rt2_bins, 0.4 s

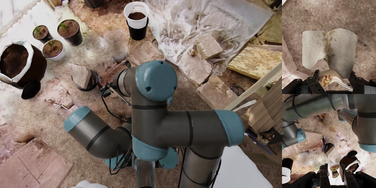R 281 96 614, 29 43 -86, -53 82 22, 30. L 472 -73 64, 1 1 -100, -99 -14 -1, 69. Camera 80 -3 1160, 29 1 -96, -1 -100 -1

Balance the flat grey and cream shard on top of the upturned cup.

0 128 128 128 128 128 128 165 128 128 127 128 128 128 171
